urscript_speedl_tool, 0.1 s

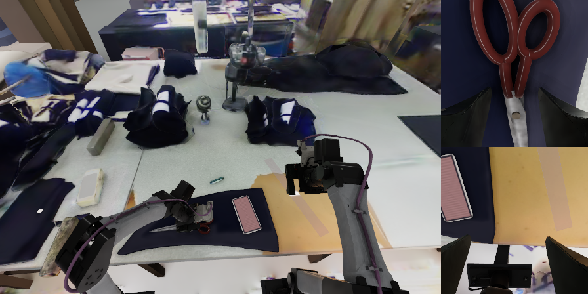R 285 595 341, -3 87 50, 100 0 6, 86. L -139 819 299, 41 91 1, 3 0 -100, 53. Camera 853, 0 73 68, 100 1 0

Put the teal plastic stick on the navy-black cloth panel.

speedl(in_tool([0.000, 0.000, 0.000, 0.00, 0.00, 0.00]), a=5) # right
rq_move(0) # right
speedl(in_tool([0.035, -0.008, -0.060, 0.03, 0.01, 0.02]), a=5) # left
rq_move(93) # left
